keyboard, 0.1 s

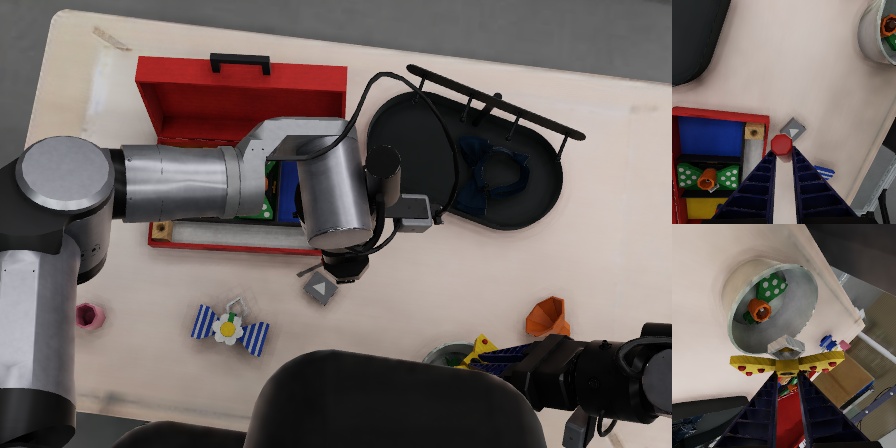R 188 1105 21, -66 75 6, -66 -54 -52, 22. L 11 1094 166, 10 99 -11, 12 -12 -99, 18. Camera 1222, 0 98 18, 100 0 0

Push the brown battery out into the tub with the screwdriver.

R> x22 L> a12 f6 w4 i1 e1 j2 x18
